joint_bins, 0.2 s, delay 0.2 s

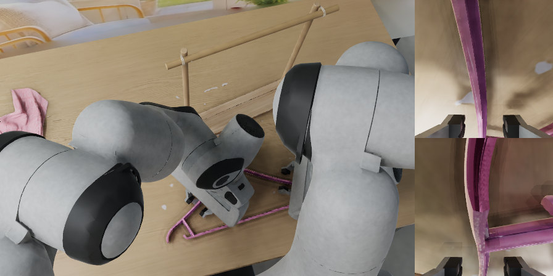R joints -12 21 -21 -155 82 128 51, 296 -327 24, 32 61 -72, -89 46 0, 37. L joints -28 35 -22 -123 25 122 33, 293 -103 23, -22 47 -85, -85 -53 -7, 34. Camera -4 -43 1070, 40 -11 -91, -27 -96 0

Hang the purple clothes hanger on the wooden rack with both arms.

130 114 125 122 118 132 140 0 130 120 126 126 124 121 132 0
